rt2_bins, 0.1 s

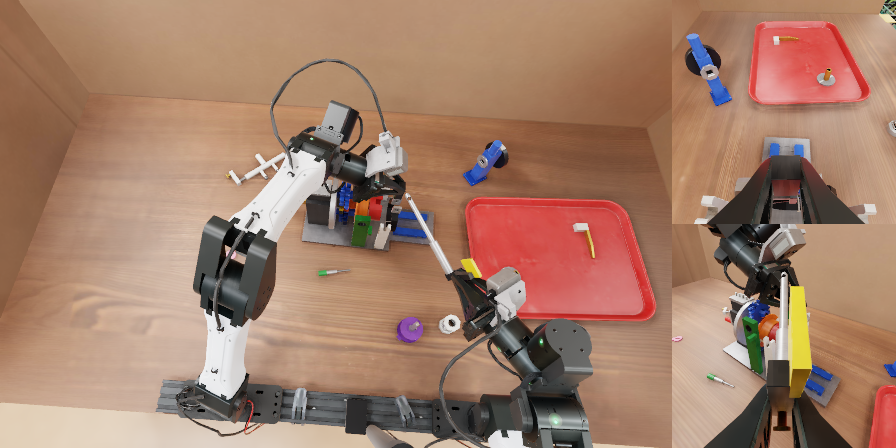R 229 -155 231, 81 54 -23, 56 -83 1, 14. L 426 -54 185, -1 -88 -48, -100 0 4, 18. Camera 36 57 868, 40 1 -92, 7 -100 2

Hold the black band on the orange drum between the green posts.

0 128 128 128 128 128 128 255 129 129 128 128 128 127 248
